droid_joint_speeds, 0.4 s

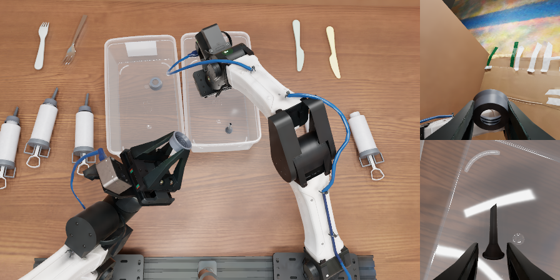R joints 28 138 109 -44 -1 4, 474 -3 18, 26 16 -95, 40 -92 -5, 30. L joints -37 55 9 86 12 -27, 188 61 373, 46 -62 64, -88 -42 23, 32. Camera 22 35 892, 32 -4 -95, -1 -100 4

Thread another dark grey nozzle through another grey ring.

[0.00, 0.00, 0.00, 0.00, 0.00, 0.00, 0.87, 0.00, 0.00, 0.00, 0.01, 0.01, 0.00, 0.74]
